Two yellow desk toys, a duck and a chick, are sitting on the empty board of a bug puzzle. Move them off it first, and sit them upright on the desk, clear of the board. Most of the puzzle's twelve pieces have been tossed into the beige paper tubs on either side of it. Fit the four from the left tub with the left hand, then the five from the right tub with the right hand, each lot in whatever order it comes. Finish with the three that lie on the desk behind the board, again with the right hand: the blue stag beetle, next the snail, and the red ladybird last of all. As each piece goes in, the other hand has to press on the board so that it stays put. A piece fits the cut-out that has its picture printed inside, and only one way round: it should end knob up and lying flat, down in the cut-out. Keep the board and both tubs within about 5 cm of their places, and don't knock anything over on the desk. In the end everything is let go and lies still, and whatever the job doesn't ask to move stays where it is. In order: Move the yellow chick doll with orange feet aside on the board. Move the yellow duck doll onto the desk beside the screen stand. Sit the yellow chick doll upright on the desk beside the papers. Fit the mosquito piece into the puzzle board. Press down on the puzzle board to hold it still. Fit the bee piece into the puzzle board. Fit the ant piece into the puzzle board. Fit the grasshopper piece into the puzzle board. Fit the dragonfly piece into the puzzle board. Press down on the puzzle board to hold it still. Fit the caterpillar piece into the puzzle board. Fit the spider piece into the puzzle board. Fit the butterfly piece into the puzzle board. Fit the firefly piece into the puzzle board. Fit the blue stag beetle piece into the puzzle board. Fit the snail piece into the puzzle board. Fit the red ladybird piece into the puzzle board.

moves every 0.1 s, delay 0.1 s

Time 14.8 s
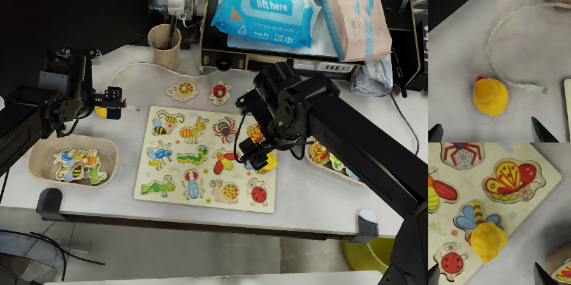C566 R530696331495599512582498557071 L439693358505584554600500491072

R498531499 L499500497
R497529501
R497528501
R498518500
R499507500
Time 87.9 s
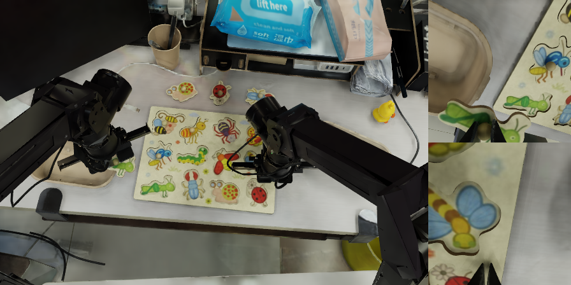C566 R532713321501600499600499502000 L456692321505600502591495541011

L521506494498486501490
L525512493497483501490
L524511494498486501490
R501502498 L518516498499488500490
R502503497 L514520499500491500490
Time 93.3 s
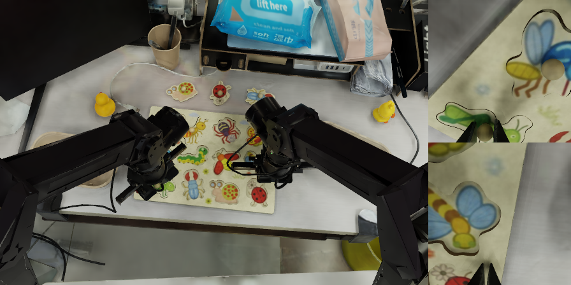C566 R532713321501600500600499502000 L472713315503600497574500568015

R504510492496500498500
R504510492496500498500
R504510492496500499500
R504510492496500499500
R504510492496500499500
R504510492496500499500 L500497500500500500513
R504510492496500499500 L500495500500500500513
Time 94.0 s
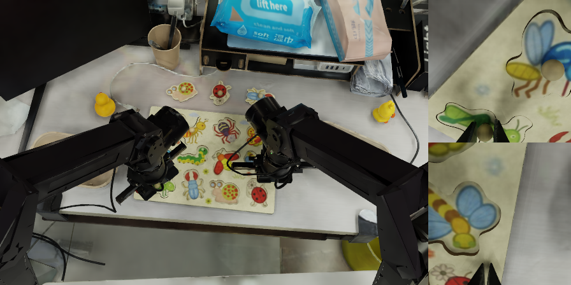C566 R532713321501600499600499502000 L472712316503600497574500568018

R504510492496500499500 L500481500500500500508
R504510492497500498500 L500468499
R504510492497500498500 L500464499
R504510492496500498500 L498480497499477501500
R504510492496500498500 L498493496498453501500
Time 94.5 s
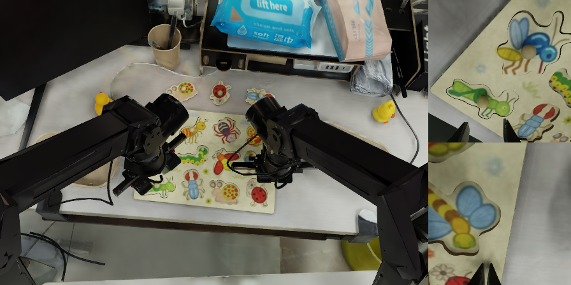C566 R532713321501600499600499502000 L473702317503600498571499571029

R502503497499500500500 L499498497497439501500
R499496501501500501500 L500499498498435500500
R500482500 L498499497504457498472
R500468499 L495500497510479497472
R499461501 L496499499513492497486
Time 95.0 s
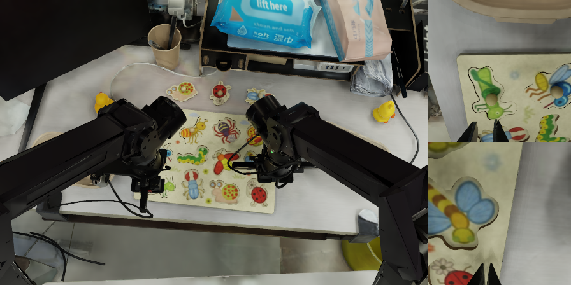C566 R532710320501600499600499502000 L471702315504600501504499600007

R514472503503495504522 L496500501514496497500
R528483505506491506522 L496500500515497497500
R529489507507490507515 L496499501514497497500
R525490510508487508500 L497499501514497496500
R527490511509486509500 L496500501515497496500
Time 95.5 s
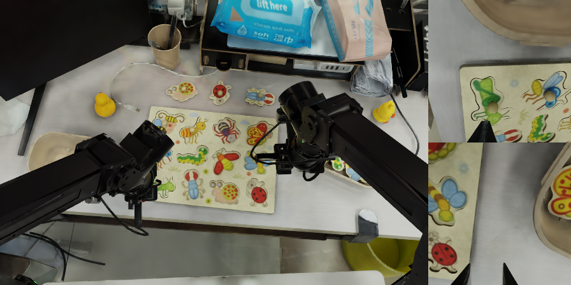C566 R542699322496600505599504509021 L469703313508597521497479598000

R525491510509487508500 L497499501514498497500
R525492510510487508500 L497499502514498496500
R527494511511485508500 L496500501516497495500
R524494511510487507500 L497500501514497496500
R523496511511486507500 L497500502514497496500
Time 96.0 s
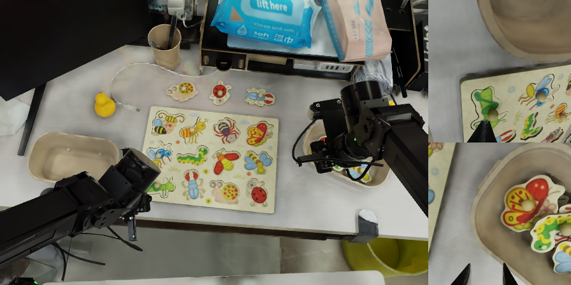C566 R557697326484597516596512526021 L466704312512590541493460591000

R523498510511486507500 L497501502514497496500
R524498510511488506500 L497501501513498496500
R511497508508491504500 L499498503509498497500
R508497507507492504500 L500500504507499497500
R508498507507493504500 L500504503506499498500
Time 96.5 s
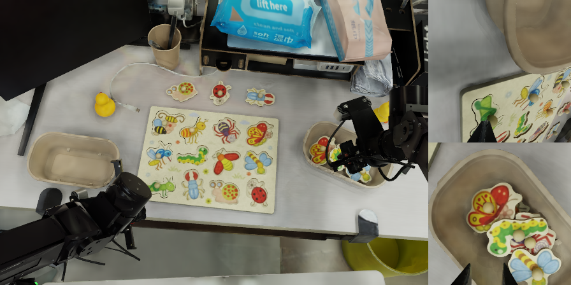C566 R568697328475594524590514541021 L464706311515582555489446583000

R511500507507494504500 L500505502505499498500
R507500506506494504500 L501503503505499498500
R504499505505495503500 L501502502504499498500
R504499504505495503500 L501502502503499499500
R504499504505496503500 L501502502503499499500
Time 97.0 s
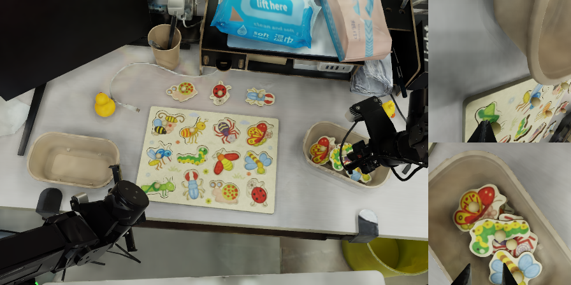C566 R573697330471591528587513548021 L463708311516579559487442581000

R504499504505496503500 L500503502504499499500
R503499505505496503500 L500502502504499499500
R501498504504496503500 L501500502503499499500
R498498503503497502500 L501499502
R497498503502498502500 L500499502
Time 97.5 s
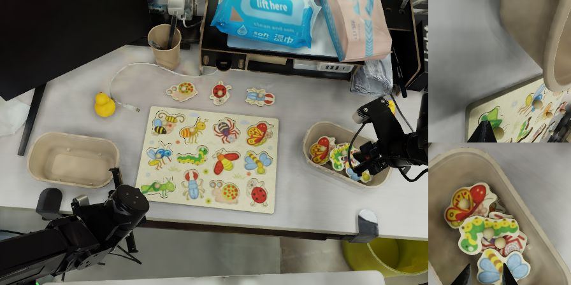C566 R576698330468590530585513551021 L463710311516577561486440579000

R497498503502499502500 L500499502
R497497503502499502500 L500498502
R497497503502499502500 L500498501
R498497503
R498498502
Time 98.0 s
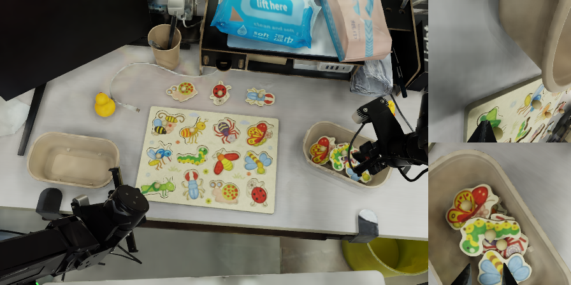C566 R576698331467589531584513552021 L463710311516577562486440579000

R499498501
hold
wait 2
R504500497498495495500
R508500494495490490500
R511503491492488486500
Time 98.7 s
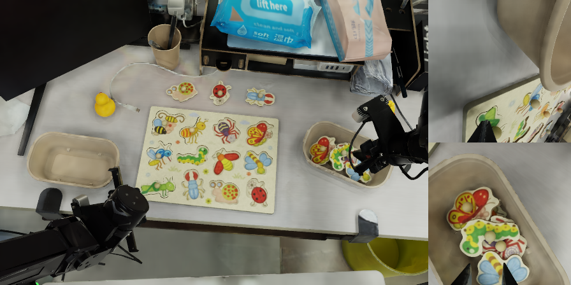C566 R576696331468590530582511556021 L463709311516577562486439578000

R512505488491487485500
R511504488491488487500
R510503489491489489500
R509504490492491491500
R509504490492491491500
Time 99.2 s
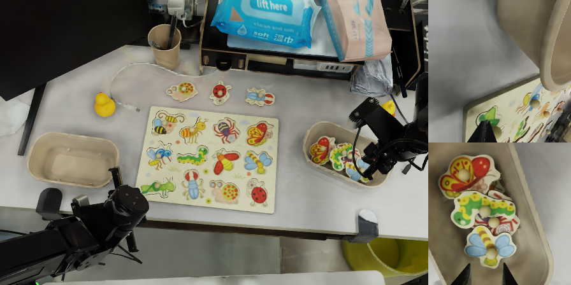C566 R580697328481597515572504569021 L463709311516577562486439578000

R509503491492491491500
R508502491492490491500
R506502492494494494500
R504502494496497497500
R503502496
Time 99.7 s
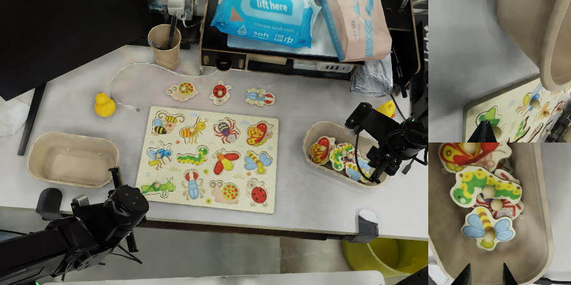C566 R583697326489599505563503577021 L463709311516577562486439578000

R502502497
R502502496
R502502496
R502502497
R501502498
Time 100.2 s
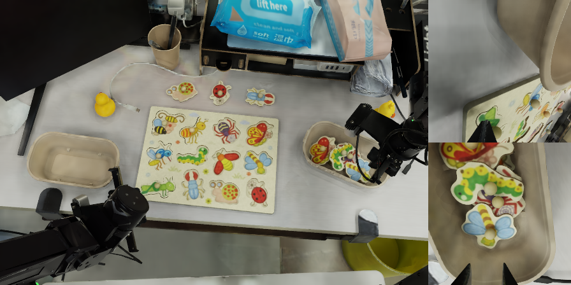C566 R583697325490599504563504578021 L463709311516577562486439578000

hold
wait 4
R499515500499500499500 L500502500
R497530501498500498500 L500504500
R497531503 L501504501
R499523505 L501503501
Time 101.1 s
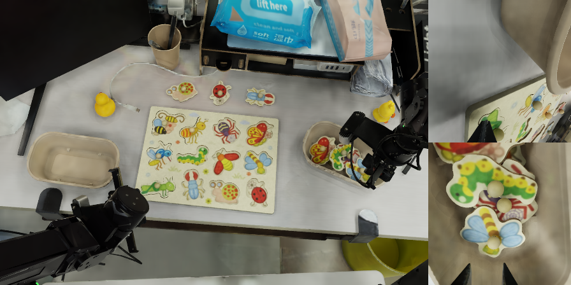C566 R583705324491600499562506578021 L463710311516577562486440578000

R500519505 L501502501
R500513503 L500502500
R500506503 L500502501
R500501503 L500502501
R499501502 L501502501
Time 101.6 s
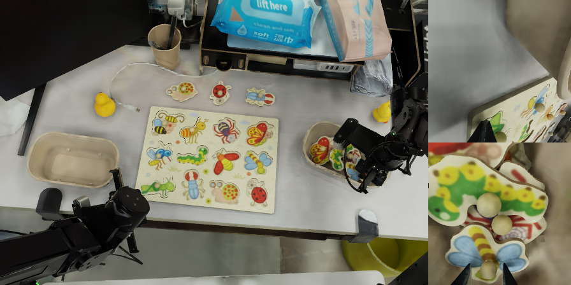C566 R583711324492600500562505578021 L463711311516577562486440578000

R500500502
hold
R500499502500501500479
R500499502500501500479
R500499501500501500489
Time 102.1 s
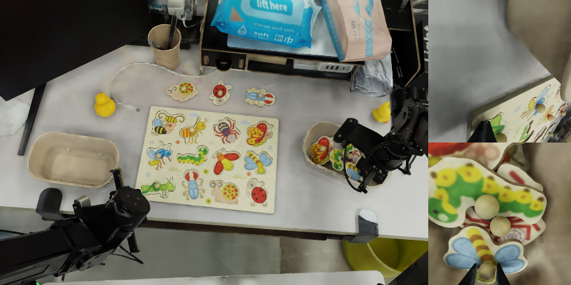C566 R583712324492600500562505578011 L464712312516577562485439578000

R500499501500500500490
R499493504500500500490
R499487506
R499480506
R499478504
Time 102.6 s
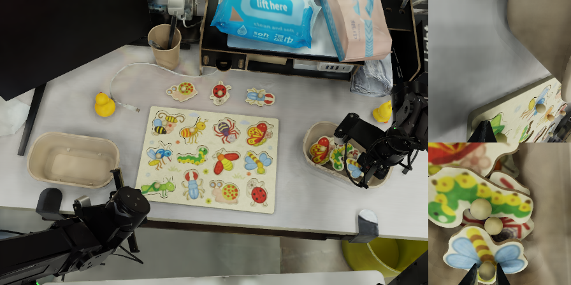C566 R583708326492600501563504578011 L464712312516577562485439578000

R499482502
R499484500
R499485499
R500485499
R500488500
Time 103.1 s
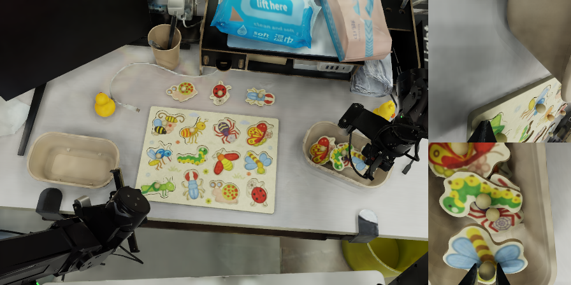C566 R583701327492600500563505578011 L464712312516576562485439578000

R500489500
R500490500
R500489499
R500489500
R500492500
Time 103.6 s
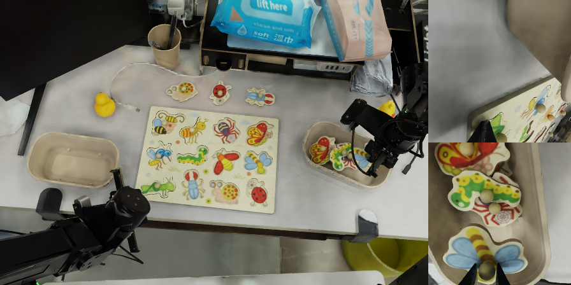C566 R582697327492600499563506578011 L464712312516576562486439578000

R500495500
R500497500
R500497500
R500497501
R500497501
hold
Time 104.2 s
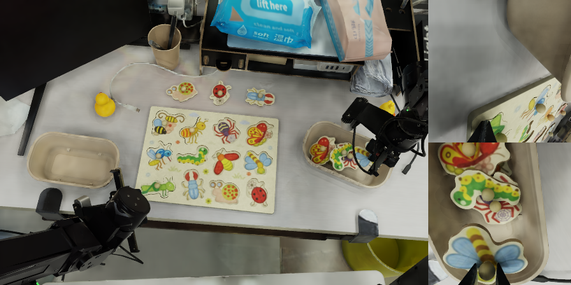C566 R582696327492600500563505578011 L464712312516576562486439578000

hold
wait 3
R485498500500504500490
R470496500499507500490
R464495499498508501490
R466495499497510501490
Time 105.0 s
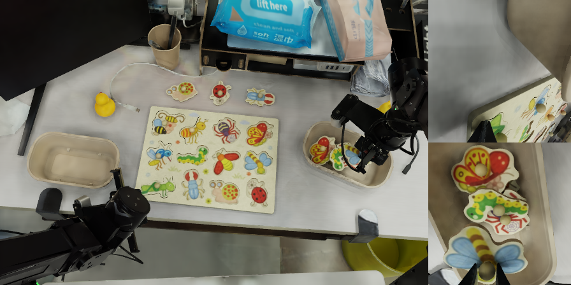C566 R575694328492600500566505575011 L464712312516577562486439578000

R465495500497511500490
R465496500497510500490
R465497499497510500490
R465497499497511500490
R466498499497510500490
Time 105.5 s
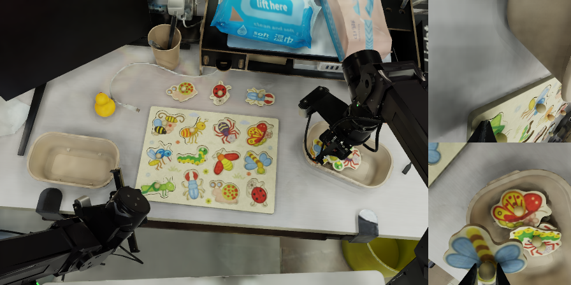C566 R558691328492600498575507565011 L464712312516577562486439578000

R466501500496510500490
R464504500496511500490
R465506499497510500490
R467512499497510500490
R468519501497509500490
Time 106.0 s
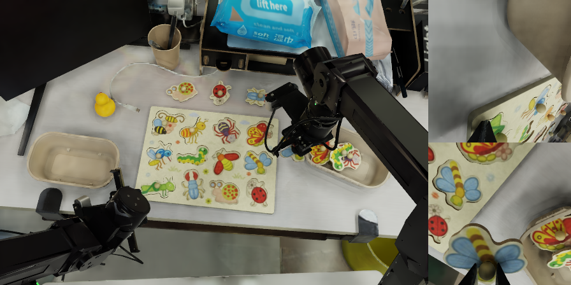C566 R542691329492600495584509554011 L464712312516577562486439578000

R470521502498508500490
R474522502499507500490 L499501498499500500500
R480521503500506501490 L498503497498501501500
R484520503500505501490 L497504496
R487518501499504500490 L497504496
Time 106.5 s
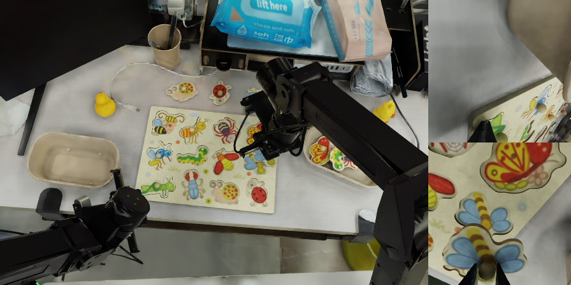C566 R530700329492599494589510545011 L464712311517577562486440578000

R491513500 L497504496
R495512500 L496505495497500502500
R497512501 L496506494496500503500
R498513500 L495507493496501503500
R498512500 L495508493496501503500
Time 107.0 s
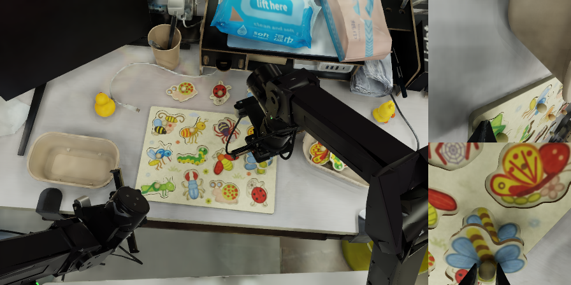C566 R527705330492599494590510542011 L464712311517577562486440579000

R497511500 L495508493496500503500
R497511500 L494509492496500503500
R498510499 L494509492496500503500
R499508499 L494509492496500503500
R499505500 L494509492495500503500
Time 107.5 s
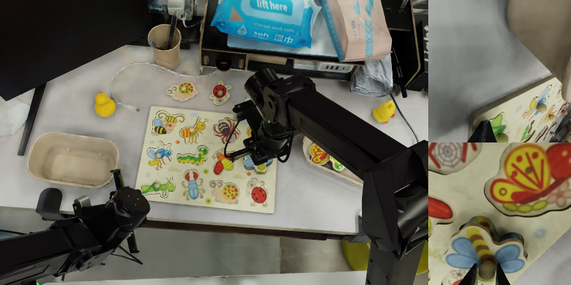C566 R527709330492599494590510542011 L464712311516577562486439578000

R499504500 L494509492495501503500
R499504499 L494509492495501503500
R499503499 L494509491495501502500
R499503499 L495508492496501502500
R499503499 L495508492496501502500
R500502500 L495508493496500503500
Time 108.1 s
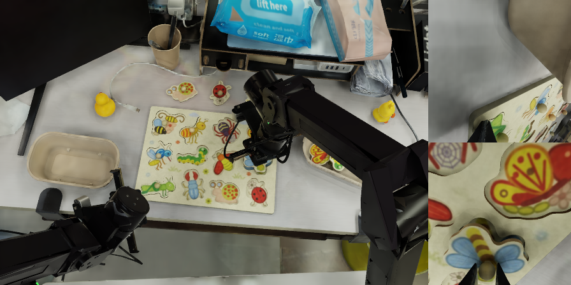C566 R527710330492599494590510542011 L464712311517577562486440579000

L496507493496501503500
L495507494497500502500
L495507493497500502500
L495506494497500502500
L495507494497500502500
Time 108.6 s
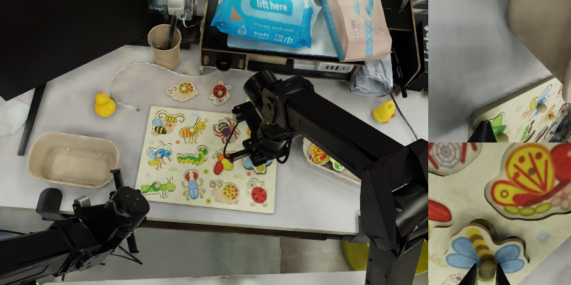C566 R526710330492599493590510542011 L463712311517577562486440579000

L495507493496500502500
L495507493496500502500
L495507493496501503500
L495507493496501503500
R500503499500501500490 L496507493497501502500
R500505499 L496507493497501502500
R502504499 L495507494497500502500
